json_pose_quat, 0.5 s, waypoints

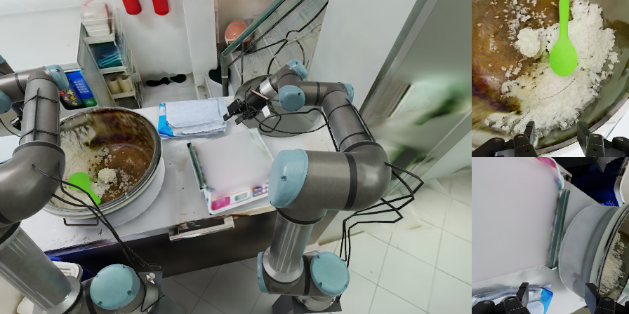R 557 -47 267, -6 72 -69, -34 64 69, 69. L 544 640 264, -1 0 -100, -70 72 1, 54. Camera -171 -18 1081, 56 -4 -82, -6 -100 1
{"right": {"position": [0.557, -0.047, 0.267], "rotation": [0.042, -0.171, 0.904, 0.391], "gripper": 0.069}, "left": {"position": [0.544, 0.640, 0.264], "rotation": [0.003, 0.377, -0.926, -0.002], "gripper": 0.054}}

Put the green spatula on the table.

{"left": {"position": [0.420, 0.549, 0.107]}}
